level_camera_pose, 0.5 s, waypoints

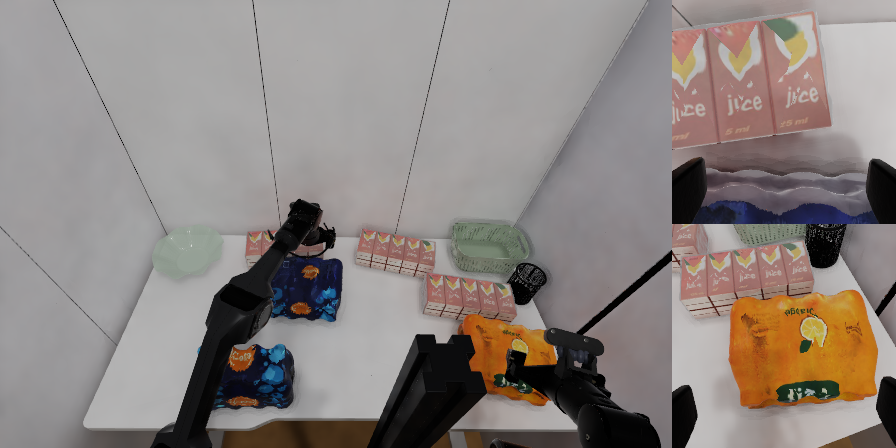R 397 618 251, 19 70 69, 96 2 -28, 99. L -51 752 649, 0 92 40, 100 1 -4, 89. Camera 891, 2 72 70, 100 -3 0
R599655313519570569596502472099 L487688412500592540600501496089

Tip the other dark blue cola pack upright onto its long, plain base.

L488697415501592540600501496090
